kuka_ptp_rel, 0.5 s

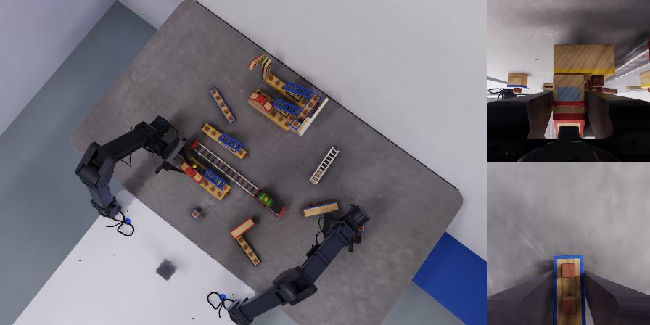R joints -13 132 103 -36 22 -139, 511 -479 26, 28 -43 -86, -84 -54 -1, 31. L joints 1 109 57 -43 60 98, 295 169 55, -1 -87 -50, 100 -2 0, 31. Camera 296 -116 1526, 10 9 -99, 61 -79 -1

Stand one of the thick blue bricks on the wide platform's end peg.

R: PTP_REL {A1 1.40, A2 -9.49, A3 -7.01, A4 -1.38, A5 -1.18, A6 1.98}
R: GRIP(0.0)
L: PTP_REL {A1 0.83, A2 0.09, A3 1.72, A4 -2.76, A5 -0.18, A6 1.75}
L: GRIP(0.0)
